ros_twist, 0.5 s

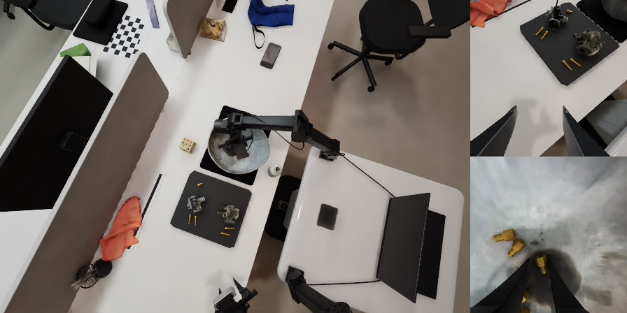R 441 -154 25, -14 32 -94, 79 61 9, 26. L 286 377 168, 54 -39 -74, -58 -81 0, 59. Camera 378 61 967, 6 -19 -98, -94 -34 1

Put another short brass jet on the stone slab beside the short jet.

right_twist: {linear: {x: -0.003, y: 0.004, z: -0.015}, angular: {x: 0.00, y: 0.00, z: 0.00}}
right_gripper: {position: 0.024}
left_twist: {linear: {x: 0.000, y: 0.000, z: 0.000}, angular: {x: 0.00, y: 0.00, z: 0.00}}
left_gripper: {position: 0.060}
